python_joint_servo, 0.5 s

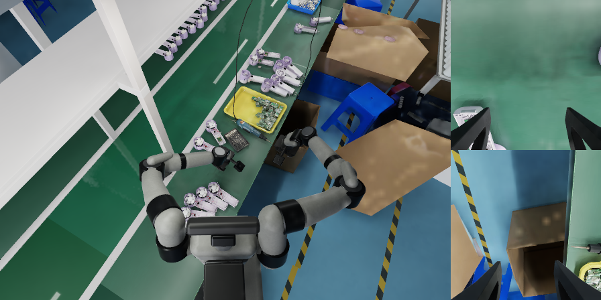R joints -66 65 -68 -91 -28 -35 -61, 438 -300 185, 8 -5 -100, 56 83 1, 42. L joints -63 21 -84 -95 -19 37 -68, 426 3 92, 6 9 -99, -84 54 -1, 60. Camera -134 -6 1245, 49 -1 -87, -2 -100 0
right.servo_j([-1.151, 1.130, -1.193, -1.584, -0.495, -0.607, -1.069])
right.gripper.move(0.042)
left.servo_j([-1.102, 0.368, -1.457, -1.654, -0.330, 0.651, -1.181])
left.gripper.move(0.060)

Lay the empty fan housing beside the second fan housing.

right.gripper.move(0.043)
left.servo_j([-1.127, 0.391, -1.576, -1.883, -0.320, 0.843, -1.139])
left.gripper.move(0.063)
